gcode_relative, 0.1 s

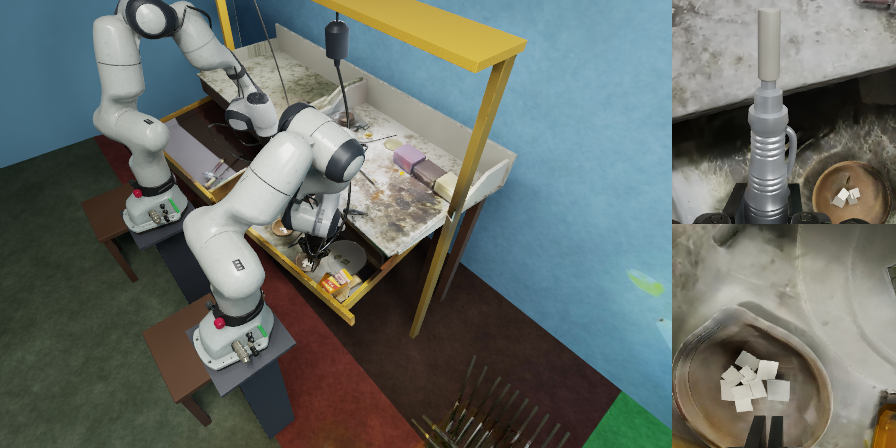R 343 -121 -154, -23 4 -97, 44 -88 -14, 6. L 437 178 39, 17 -2 -98, -23 -97 -2, 25. Camera -116 -854 1001, 42 53 -74, 78 -62 0

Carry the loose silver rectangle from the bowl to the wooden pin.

T1 G91 G1 X0.4 Y0.1 Z0.1 A0.0 B0.0 C0.0 S5.1
T2 G91 G1 X0.0 Y0.0 Z0.0 A0.0 B0.0 C0.0 S0.0
